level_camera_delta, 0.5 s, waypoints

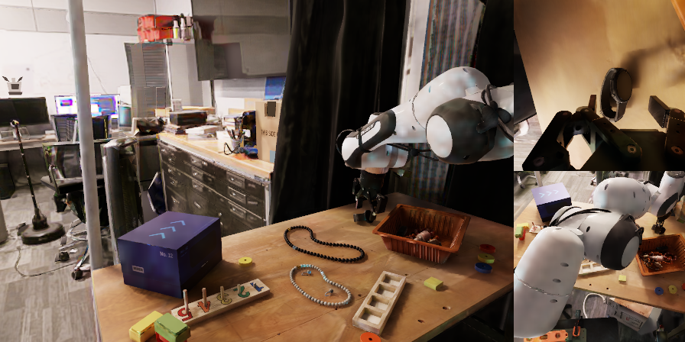R 352 426 1062, -2 97 24, 35 23 -91, 65. Camera 466, -1 25 97, 100 3 0

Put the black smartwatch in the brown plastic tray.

R500514512503499500501
